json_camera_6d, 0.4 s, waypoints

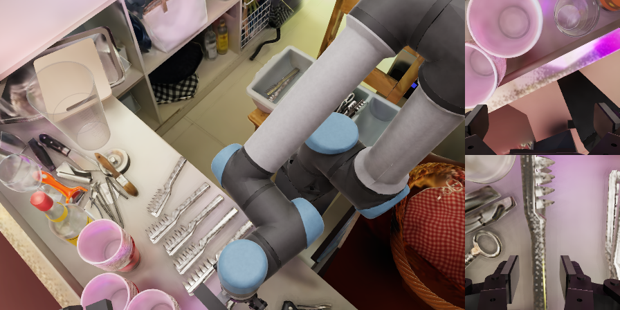R 15 299 811, 0 46 89, -71 -62 32, 34. L -214 314 561, 0 47 88, 37 82 -43, 85. Camera 960, 0 -46 -89
{"right": {"position": [0.015, 0.299, 0.811], "rotation": [-0.700, 0.635, -0.328, -0.714, -0.621, 0.323], "gripper": 0.034}, "left": {"position": [-0.214, 0.314, 0.561], "rotation": [0.931, -0.324, 0.170, 0.366, 0.823, -0.434], "gripper": 0.085}}

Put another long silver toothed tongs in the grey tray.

{"right": {"position": [0.017, 0.328, 0.866], "rotation": [-0.694, 0.641, -0.327, -0.720, -0.616, 0.321], "gripper": 0.034}, "left": {"position": [-0.214, 0.314, 0.561], "rotation": [0.931, -0.324, 0.170, 0.366, 0.823, -0.434], "gripper": 0.085}}
